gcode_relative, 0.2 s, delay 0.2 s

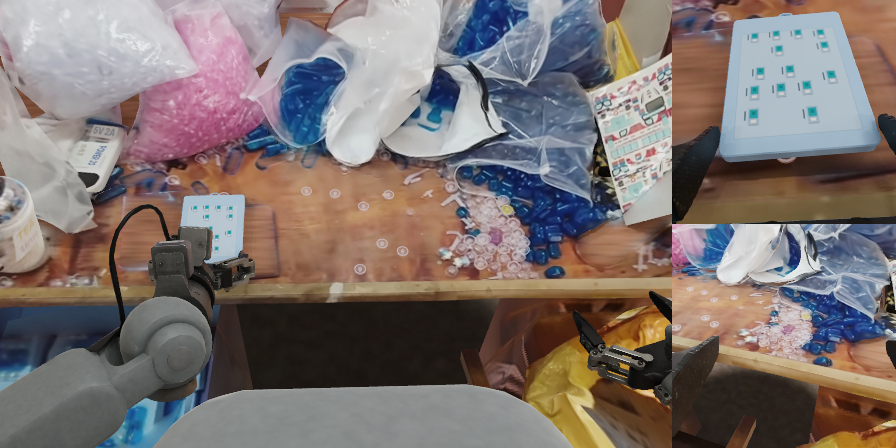R 424 -329 171, 93 26 -28, 27 -96 1, 100. L 592 185 33, 79 1 -62, 2 -100 0, 96. Camera 7 12 864, 61 -2 -79, -1 -100 1

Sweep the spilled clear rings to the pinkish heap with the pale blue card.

T2 G91 G1 X-1.1 Y28.1 Z0.3 A0.0 B0.0 C0.0 S84.4
